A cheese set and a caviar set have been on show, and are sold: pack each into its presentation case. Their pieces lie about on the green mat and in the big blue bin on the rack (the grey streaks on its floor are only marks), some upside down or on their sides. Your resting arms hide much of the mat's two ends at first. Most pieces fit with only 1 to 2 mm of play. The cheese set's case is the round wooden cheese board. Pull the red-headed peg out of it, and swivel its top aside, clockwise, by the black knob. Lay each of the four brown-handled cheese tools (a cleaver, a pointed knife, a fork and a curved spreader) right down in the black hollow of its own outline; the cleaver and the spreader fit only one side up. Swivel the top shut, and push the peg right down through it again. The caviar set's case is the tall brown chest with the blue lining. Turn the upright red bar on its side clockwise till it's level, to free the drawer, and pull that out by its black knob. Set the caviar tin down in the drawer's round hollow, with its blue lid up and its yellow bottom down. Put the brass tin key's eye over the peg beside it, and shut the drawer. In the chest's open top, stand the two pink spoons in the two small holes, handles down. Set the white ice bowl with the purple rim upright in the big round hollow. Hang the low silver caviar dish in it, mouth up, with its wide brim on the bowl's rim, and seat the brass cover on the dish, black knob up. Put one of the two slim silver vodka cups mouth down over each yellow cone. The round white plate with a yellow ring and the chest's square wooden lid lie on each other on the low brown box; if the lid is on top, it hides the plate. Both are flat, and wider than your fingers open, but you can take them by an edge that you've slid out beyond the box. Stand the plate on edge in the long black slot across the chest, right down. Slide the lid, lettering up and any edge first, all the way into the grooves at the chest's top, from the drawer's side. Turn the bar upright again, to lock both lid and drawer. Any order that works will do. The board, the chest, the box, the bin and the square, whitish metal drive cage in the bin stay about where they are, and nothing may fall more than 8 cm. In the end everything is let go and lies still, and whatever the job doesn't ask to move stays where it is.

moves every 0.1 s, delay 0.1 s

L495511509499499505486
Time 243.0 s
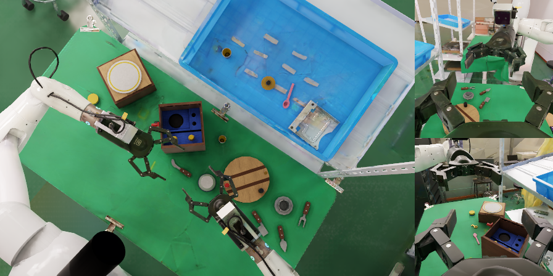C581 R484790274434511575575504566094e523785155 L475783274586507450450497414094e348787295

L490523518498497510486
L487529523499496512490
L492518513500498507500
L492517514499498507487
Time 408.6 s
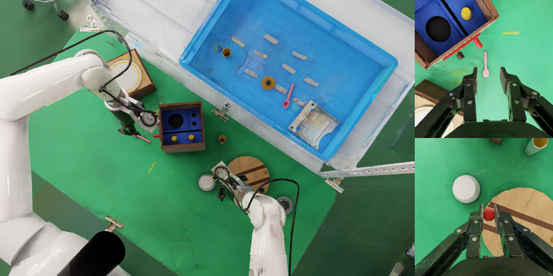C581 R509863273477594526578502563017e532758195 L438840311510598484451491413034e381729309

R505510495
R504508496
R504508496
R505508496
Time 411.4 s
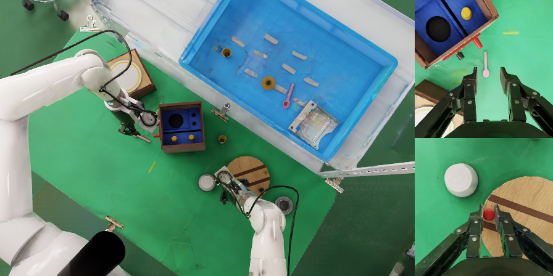C581 R512872270478594527579501561016e532763192 L438840311510598484451491413034e381729309

R499505500
R500504500
R500505500
R499505500
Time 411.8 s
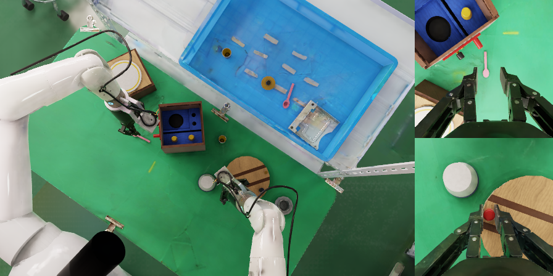C581 R512874270478594527579501562016e532764192 L438840311510598484451491413034e381729309

R499505500
R500504500
R500504500
R500504499
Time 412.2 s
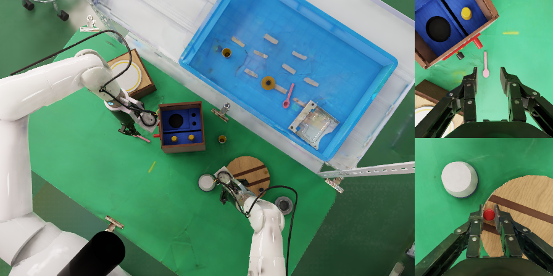C581 R512875270478594527579501562016e532765193 L438840311510598484451491413034e381729309

R500500500
hold
R500499500
hold
R500500500500500500519
R500500500500500500519
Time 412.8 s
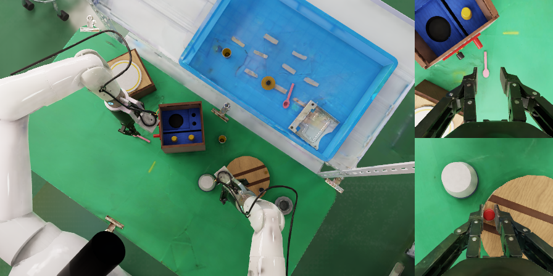C581 R512875270478594527579501562018e532765193 L438840311510598484451491413034e381729309

R500500500500500500516
hold
hold
hold
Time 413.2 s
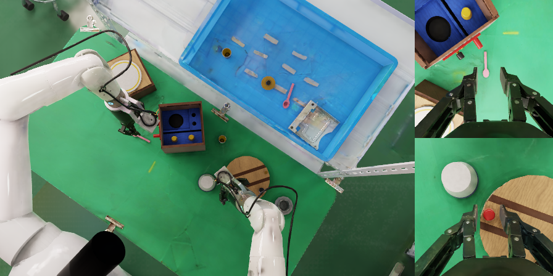C581 R512875270478594527579501562034e532765193 L438840311510598484451491413034e381729309

hold
R500493500
R500487500
R500475501
R500466501
R501476502
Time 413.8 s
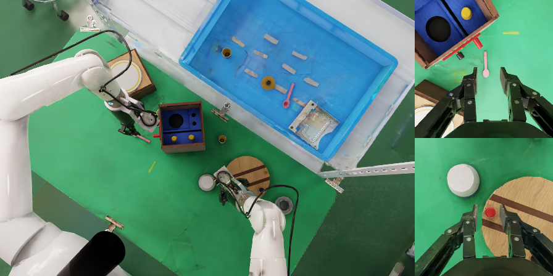C581 R511869270478594526579501562034e532762192 L438840311510598484451491413034e381729309

R502491502
hold
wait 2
R500499499496519506500
R500499499491539511500
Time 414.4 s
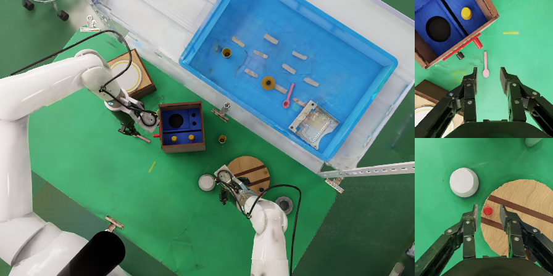C581 R512865270478594527582503557034e533759192 L438840311510598484451491413034e381729309

R501500500490545513500
R500500501490544513500
R500500501490544513500
R500499500490544512500
